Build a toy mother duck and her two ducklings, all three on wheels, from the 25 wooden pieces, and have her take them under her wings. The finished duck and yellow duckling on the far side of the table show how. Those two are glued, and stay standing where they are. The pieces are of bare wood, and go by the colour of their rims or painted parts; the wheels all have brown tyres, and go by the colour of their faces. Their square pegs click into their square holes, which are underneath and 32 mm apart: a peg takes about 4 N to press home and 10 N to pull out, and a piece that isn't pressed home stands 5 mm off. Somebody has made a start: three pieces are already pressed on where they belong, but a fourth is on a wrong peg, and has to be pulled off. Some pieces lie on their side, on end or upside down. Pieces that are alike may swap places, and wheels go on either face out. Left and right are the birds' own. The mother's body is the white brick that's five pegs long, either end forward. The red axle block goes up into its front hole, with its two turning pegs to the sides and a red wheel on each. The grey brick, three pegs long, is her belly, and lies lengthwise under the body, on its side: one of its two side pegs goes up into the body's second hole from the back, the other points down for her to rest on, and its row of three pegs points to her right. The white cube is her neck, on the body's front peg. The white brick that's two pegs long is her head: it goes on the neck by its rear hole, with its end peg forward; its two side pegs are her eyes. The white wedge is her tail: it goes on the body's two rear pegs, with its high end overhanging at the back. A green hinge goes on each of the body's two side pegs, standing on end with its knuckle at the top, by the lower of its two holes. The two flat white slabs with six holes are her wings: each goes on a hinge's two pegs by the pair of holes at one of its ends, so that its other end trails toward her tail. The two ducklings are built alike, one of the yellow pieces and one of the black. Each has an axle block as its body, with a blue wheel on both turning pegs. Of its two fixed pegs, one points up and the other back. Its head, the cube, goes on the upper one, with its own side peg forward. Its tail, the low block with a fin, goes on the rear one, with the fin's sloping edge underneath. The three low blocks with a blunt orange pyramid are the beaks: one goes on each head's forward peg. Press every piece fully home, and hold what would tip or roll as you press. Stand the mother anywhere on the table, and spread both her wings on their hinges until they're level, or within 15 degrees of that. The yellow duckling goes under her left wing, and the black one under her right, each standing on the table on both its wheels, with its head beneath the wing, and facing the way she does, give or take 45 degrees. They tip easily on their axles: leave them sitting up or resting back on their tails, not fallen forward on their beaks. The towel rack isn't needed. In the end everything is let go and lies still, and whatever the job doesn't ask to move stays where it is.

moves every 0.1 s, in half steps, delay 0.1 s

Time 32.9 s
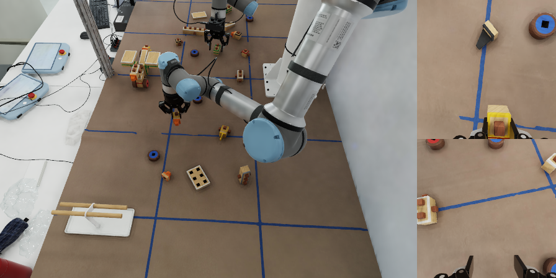C555 R506734565496598479404502527065 L463733444501600501599499512031

R327492607535534488500 L599480487498360498490
R344502596532532490500 L599482487498360498490
R383518572524524493500 L600482489498360500490
R416530550516516495500 L598482489498360500490
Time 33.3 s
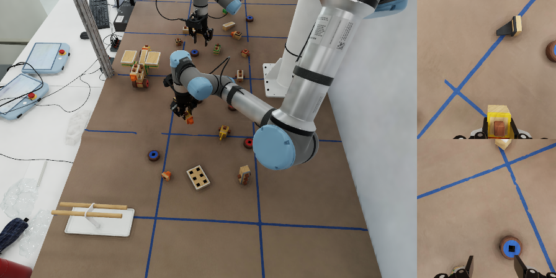C555 R483734579499600496410501543065 L476731442502600501571498571031

R449532530510510498500 L598482489498360500490
R471528517506506498500 L598482489498360500490
R484518509 L598482489498360500490
R490510504 L598482489498360500490
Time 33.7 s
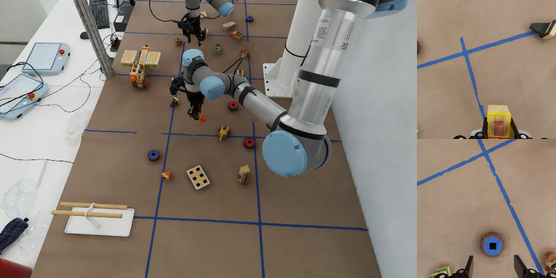C555 R478738582501600500411500546065 L488729441501600501520499598031

R492504502 L597484487498360500490
R494500500 L597484487498360502490
R494498500 L597484487498360502490
R496498500 L598484489498360502490
